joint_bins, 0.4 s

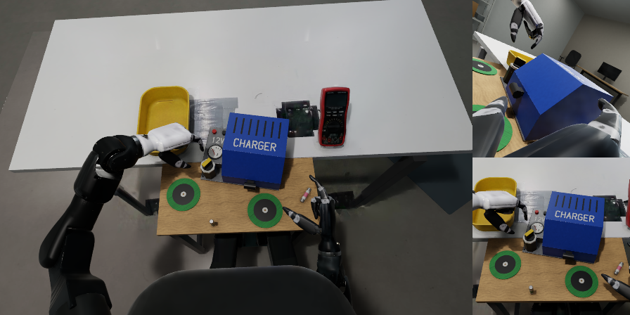R joints 6 -1 0 -14 -23 -16 -9, 371 -144 110, 65 76 7, 64 -59 49, 95, tips -4 60 170, -4 170 174, -16 96 119, -34 97 119, -51 98 109. L joints -56 42 -29 11 13 -13 -48, 480 128 129, -17 -39 -90, 75 -65 14, 49, tips -14 85 171, -15 155 177, 1 103 121, 22 107 121, 38 109 117. Camera 154 -11 853, 40 3 -91, -2 -100 -5

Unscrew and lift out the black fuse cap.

128 128 128 128 128 128 128 255 128 128 128 128 128 128 128 128 128 128 128 128 128 128 128 105 116 111 162 129 104 112 121 128 128 128 128 128 128 128 128 128 128 128 128 128 128 128
